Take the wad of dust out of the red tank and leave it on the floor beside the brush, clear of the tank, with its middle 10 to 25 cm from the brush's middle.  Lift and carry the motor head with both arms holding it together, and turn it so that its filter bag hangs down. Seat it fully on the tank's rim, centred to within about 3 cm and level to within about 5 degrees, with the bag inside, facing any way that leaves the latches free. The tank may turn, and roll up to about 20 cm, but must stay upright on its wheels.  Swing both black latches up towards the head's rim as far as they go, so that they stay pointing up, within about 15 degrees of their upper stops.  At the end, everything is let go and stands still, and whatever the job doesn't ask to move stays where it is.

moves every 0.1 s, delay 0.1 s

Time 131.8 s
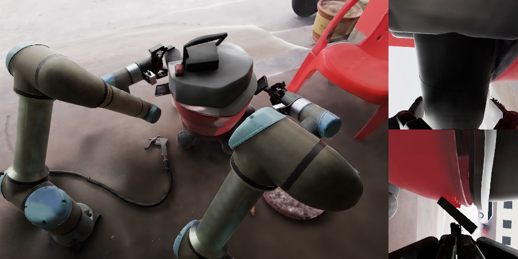C554 R576678435459531586487405528000 L483668473582500558502600496087

L487498499
L486499498
L483499497
L483498497
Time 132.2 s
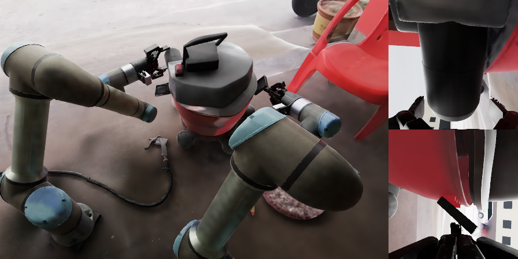C554 R576678435459531586487405528000 L478668473582500558502600496087

L483498497
L485499498
L487501495
L488502492501499500500
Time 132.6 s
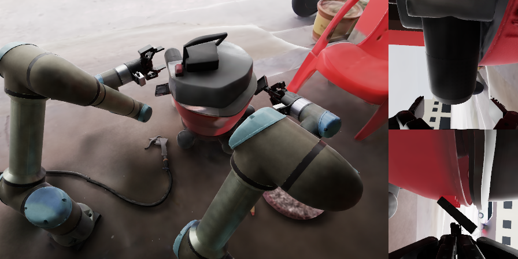C554 R576678435459531586487405528000 L472669472582500558502600496087

L488504489
L488503489
L488504489501499500500
L489503490
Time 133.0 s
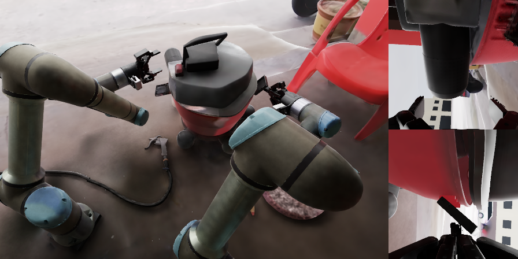C554 R576678435459531586487405528000 L468671469581500558502600497087

L490503490501498500500
L490503490
L491504488501498500500
L491505488
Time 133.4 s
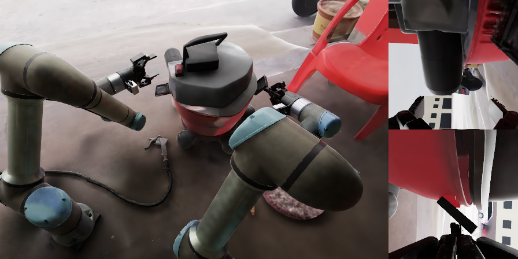C554 R576678435459531586487405528000 L464673465580500560502600497087

L491505488501499501500
L492504488
L491505488501499500500
L491504488501498500500
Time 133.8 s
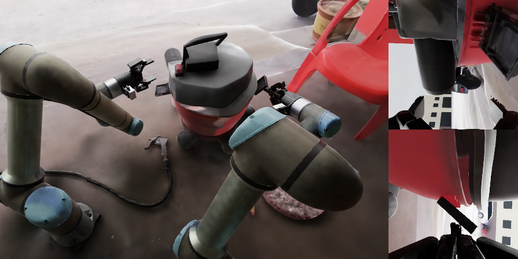C554 R576678435459531586487405528000 L461676461580501561501600498087

L490506488
L491506488
L491505488501499500500
L492505489
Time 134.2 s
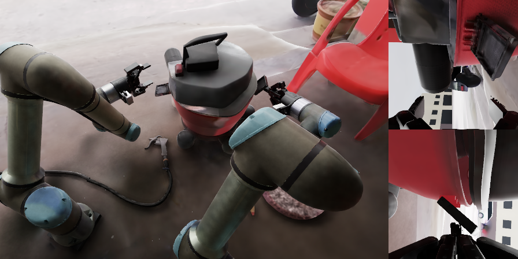C554 R576678435459531586487405528000 L458678457578500562501600499087

L493506488
L494506487501499500500
L493507486
L494506488501498500500
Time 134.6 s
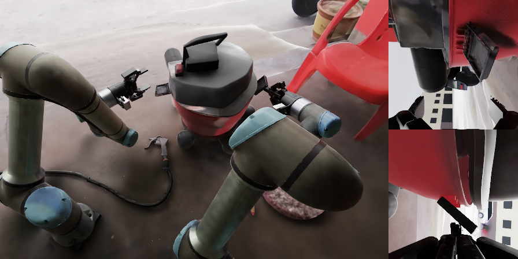C554 R576678435459531586487405528000 L455680452578500563500600499087

L498506487
L501506486
L503507485
L502505489
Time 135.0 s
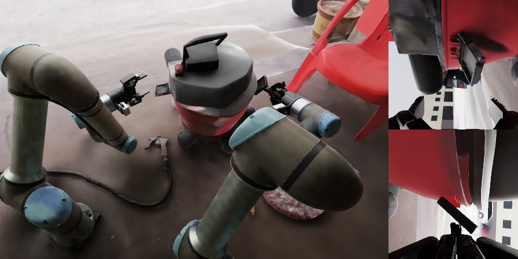C554 R576678435459531586487405528000 L454683448577500564500600500087

L507503491
L510502492
L514503491
L510502494
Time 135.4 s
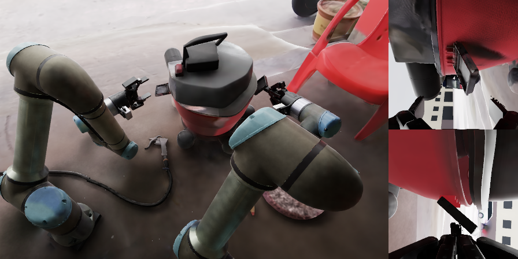C554 R576678435459531586487405528000 L456685445577500564500600500087

L512500497
L513499499
L511499499
L510498500
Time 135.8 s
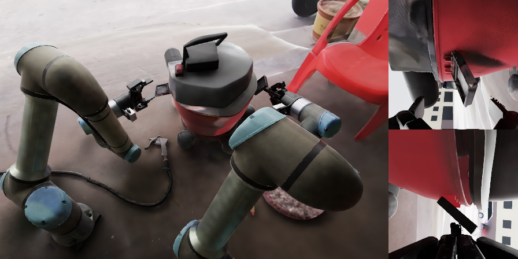C554 R576678435459531586487405528000 L461685443577500564500600500087

L512496500
L511496500
L507491500
L504488500
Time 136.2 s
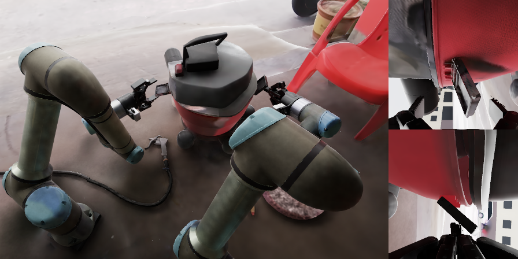C554 R576678435459531586487405528000 L465685443577500564500600499087

L503484500
L501485499
L500485499
L500486499
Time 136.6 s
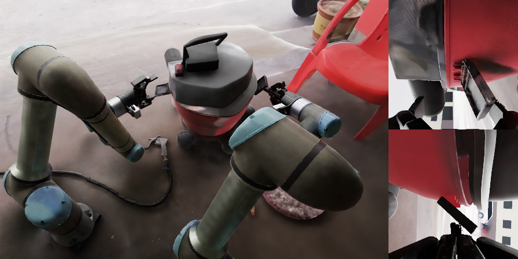C554 R576678435459531586487405528000 L466681443577500564500600500087

L500485500
L500486500
L500485499
L500485499
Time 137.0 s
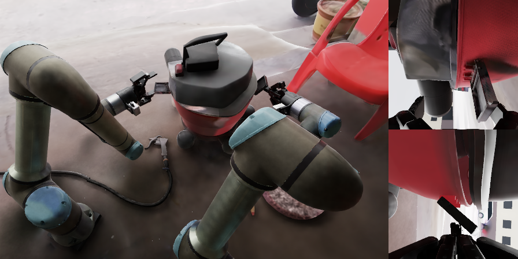C554 R576678435459531586487405528000 L466676443577500564500600500087

L500483499
L502483499
L503482499
L505483499
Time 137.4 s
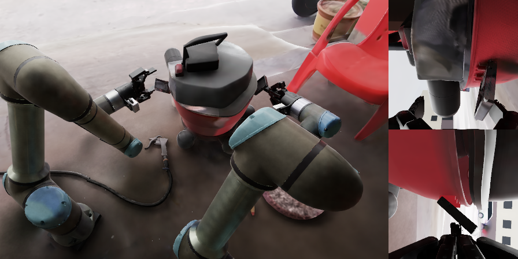C554 R576678435459531586487405528000 L466671443577500564500600499087

L506484500
L507485500
L507487500
L506489499
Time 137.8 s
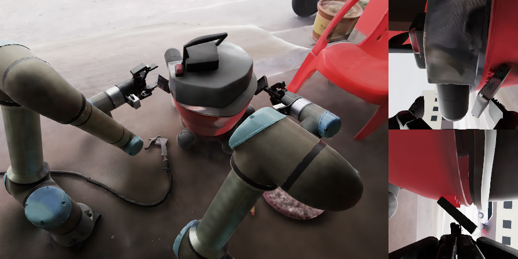C554 R576678435459531586487405528000 L468666443577500564500600499087

L504493499
L502495499
L500497500
L500497500
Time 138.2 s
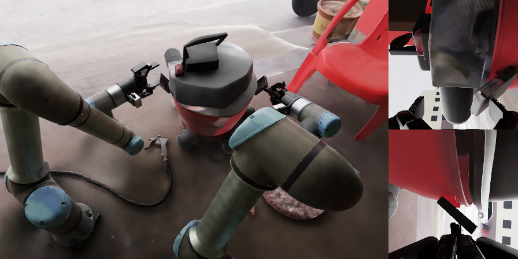C554 R576678435459531586487405528000 L469665443577500564500600499087

L500497500
L500497500
L500497500
hold
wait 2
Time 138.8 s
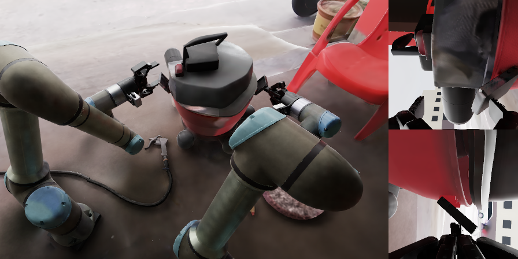C554 R576678435459531586487405528000 L470664443577500564500600500087

hold
L501500500
L502499500
L502499500
L503499500
L503499500
L503499499
L502498499
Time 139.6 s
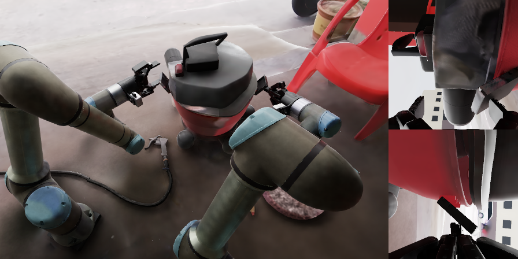C554 R576678435459531586487405528000 L470664443577500564500600500087

L503499499
L503499500
L503499500
L503499500
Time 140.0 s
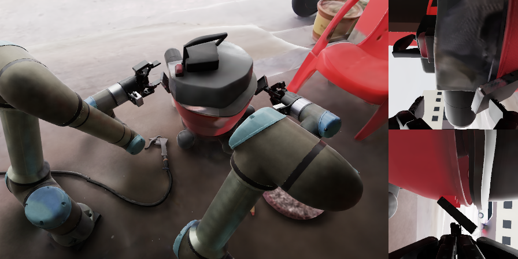C554 R576678435459531586487405528000 L471663443577500564500600500087

L503499500
L503499500
L503499500
L503499499
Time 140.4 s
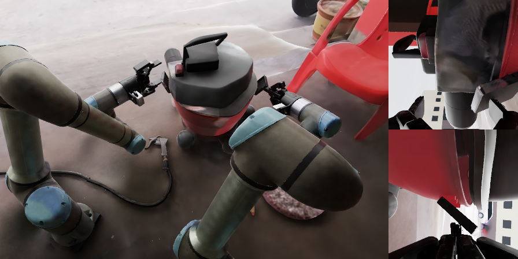C554 R576678435459531586487405528000 L472663443577500564500600500087

L503499500
L503499500
L503500500
L503500499
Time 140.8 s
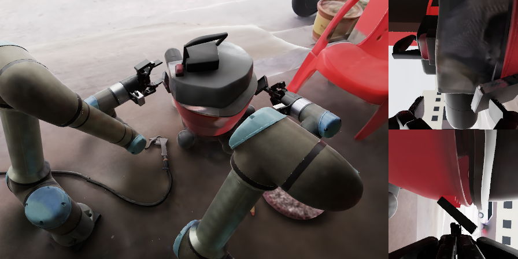C554 R576678435460531586487405528000 L473662444576500564500600500087

L500500500
hold
hold
hold
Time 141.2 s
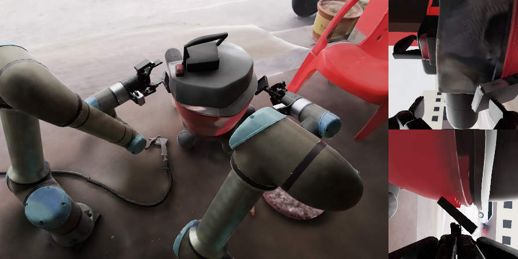C554 R576678435460531586487405528000 L473662444577500564500600500087

hold
R504501498 L495501498
R510503496 L489501496
R512504495 L488502496
R513502495 L488499495
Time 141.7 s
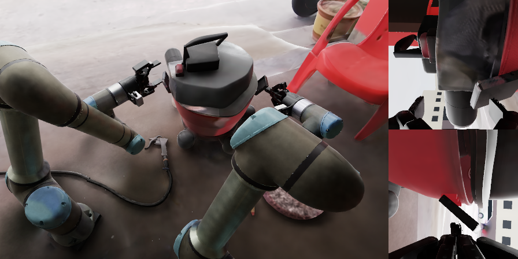C554 R577679434459531586487405528000 L471662443577500564500600500087

R514500495 L487498495
R517498494 L484497494
R517497494 L484497494
R513497496 L488497495
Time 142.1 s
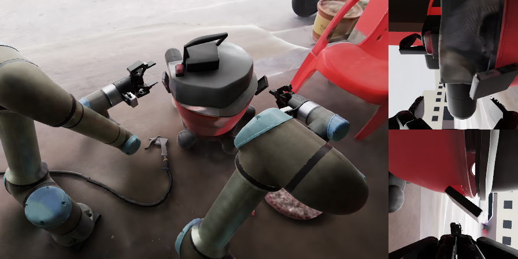C554 R582680432459531586487405529000 L467662441577500564500600500087

R518487494 L483487494
R523476492 L477478492
R524462491 L476464492
R518456493 L482458493
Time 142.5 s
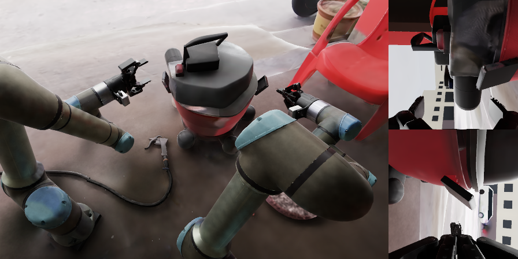C554 R589674430459531586487405529000 L459656439577500564500600500087

R510469497 L491470496
R505486498 L496487498
hold
hold
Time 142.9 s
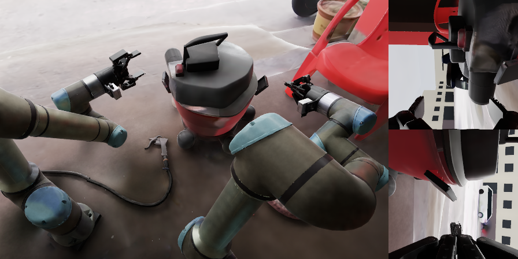C554 R592665428459531586487405528000 L456647438577500564500600500087

hold
R503482499500501500540 L498483500
R505464498500501500540 L496465499
R505455499500500500540 L496455498
R504461499500500500540 L497461498
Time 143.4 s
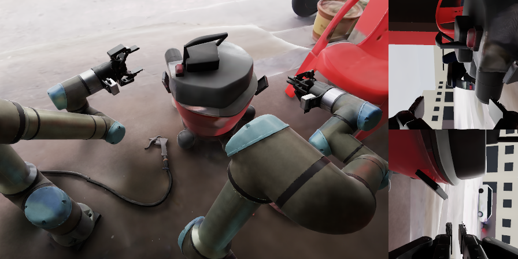C554 R593657428460531586487405529017 L455640437577500564500600500087

R502478500500500500540 L498478499
R501490499500500500540 L499490500
R501500500500500499539
R501499500500500499527
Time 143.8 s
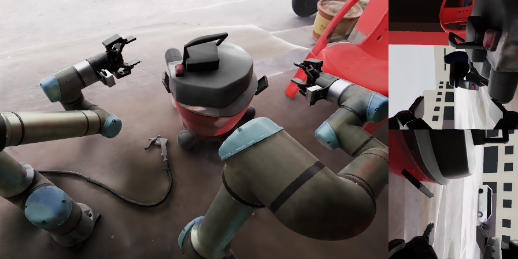C554 R594650428459531586487405529060 L455632437577500564500600500087

R501499500500500499515
hold
hold
hold
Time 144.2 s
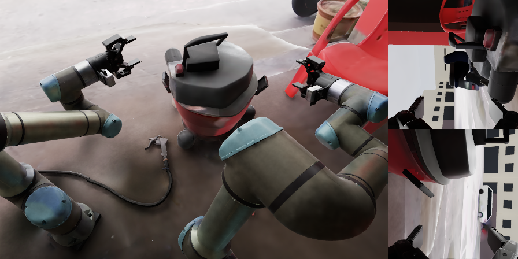C554 R594650428459532586487405529087 L455632437577500564500600500087

hold
hold
hold
hold
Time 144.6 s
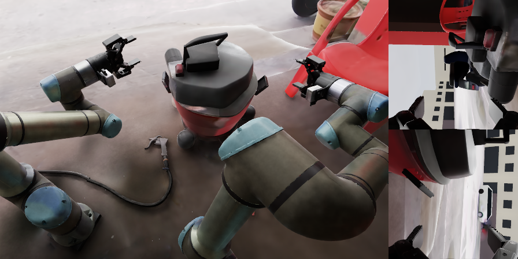C554 R594650428460532586486405529087 L455632437577500564500600500087

hold
hold
hold
hold
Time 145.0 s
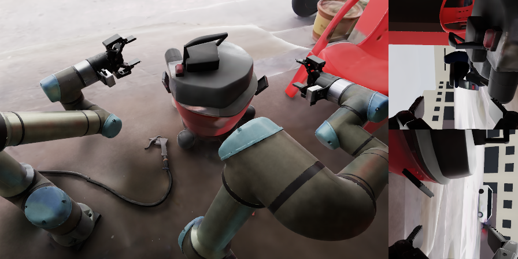C554 R594650428460532586486405529087 L455632437577500564500600500087

hold
hold
hold
hold
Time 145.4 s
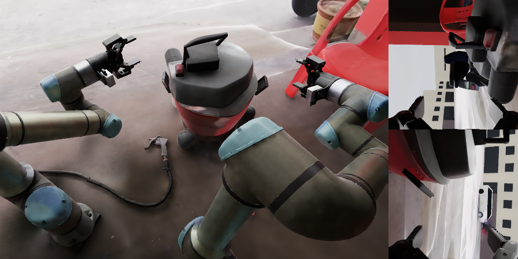C554 R594650428460532586486405529087 L455632437577500564500600500087

done
